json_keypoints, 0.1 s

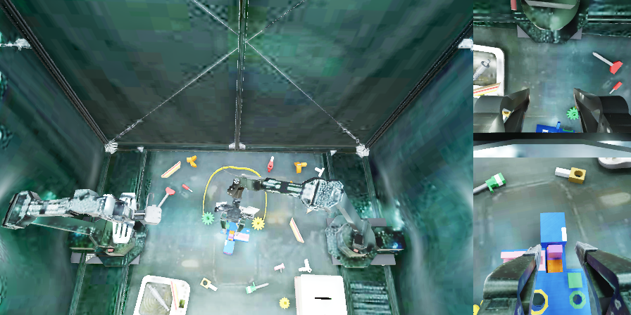R 21 19 93, -77 17 -61, 19 98 3, 33. L 2 336 273, 1 -8 -100, 100 2 1, 52. Camera -226 20 1231, 44 -2 -90, 1 -100 2
{"right": {"points": [113.6, -0.9, 166.5, 15.7, -6.7, 92.5, 25.9, 45.3, 93.9]}, "left": {"points": [0.5, 345.5, 392.5, 38.0, 336.2, 273.4, -33.7, 335.1, 272.5]}}

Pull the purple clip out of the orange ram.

{"right": {"points": [107.4, 1.4, 155.1, 9.4, -5.7, 81.4, 19.2, 46.2, 82.2]}, "left": {"points": [0.6, 345.6, 392.5, 38.0, 336.3, 273.3, -33.7, 335.1, 272.5]}}
